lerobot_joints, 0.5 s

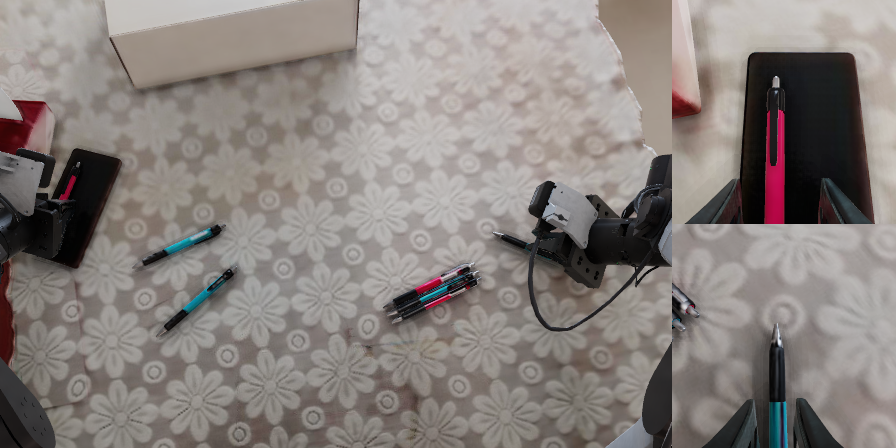R joints -28 109 63 -42 -39 -85, 340 -290 45, 32 54 -78, 85 -52 -1, 20. L joints 24 123 80 -16 30 38, 485 355 38, 60 -29 -74, -39 -92 3, 39. Camera 99 18 951, 32 -4 -95, -14 -99 0
{"right_j1.pos": -27.6, "right_j2.pos": 108.8, "right_j3.pos": 63.2, "right_j4.pos": -41.9, "right_j5.pos": -38.7, "right_j6.pos": -85.0, "right_grip.pos": 21, "left_j1.pos": 24.0, "left_j2.pos": 123.3, "left_j3.pos": 79.7, "left_j4.pos": -16.2, "left_j5.pos": 30.4, "left_j6.pos": 38.3, "left_grip.pos": 40}

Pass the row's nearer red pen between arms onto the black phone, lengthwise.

{"right_j1.pos": -16.6, "right_j2.pos": 105.3, "right_j3.pos": 66.8, "right_j4.pos": -54.7, "right_j5.pos": -34.5, "right_j6.pos": -97.4, "right_grip.pos": 21, "left_j1.pos": 24.9, "left_j2.pos": 117.1, "left_j3.pos": 81.9, "left_j4.pos": -22.9, "left_j5.pos": 31.4, "left_j6.pos": 39.5, "left_grip.pos": 41}
